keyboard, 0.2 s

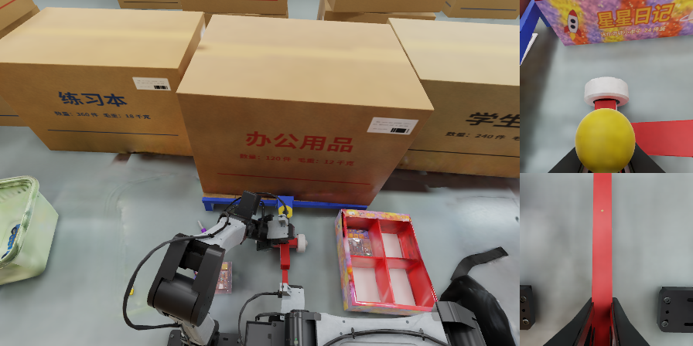R 77 764 102, 1 96 27, 100 0 -5, 16. L 86 783 350, 78 63 7, -3 15 -99, 19. Camera 863, 1 79 62, 100 -1 0

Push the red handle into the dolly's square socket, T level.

R> x16 L> x19
